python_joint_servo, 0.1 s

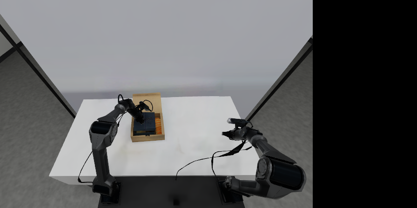R joints -22 82 -37 8 26 -16, 282 -389 172, 42 -8 -90, 17 99 -1, 7. L joints -11 120 -88 -19 53 59, 424 173 142, 12 -29 -95, 86 51 -5, 9. Camera -123 48 966, 64 2 -76, 0 -100 -3
right.servo_j([-0.380, 1.438, -0.637, 0.140, 0.452, -0.284])
right.gripper.move(0.007)
left.servo_j([-0.188, 2.092, -1.529, -0.333, 0.922, 1.023])
left.gripper.move(0.009)

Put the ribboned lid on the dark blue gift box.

left.servo_j([-0.186, 2.102, -1.508, -0.344, 0.889, 1.032])
left.gripper.move(0.000)
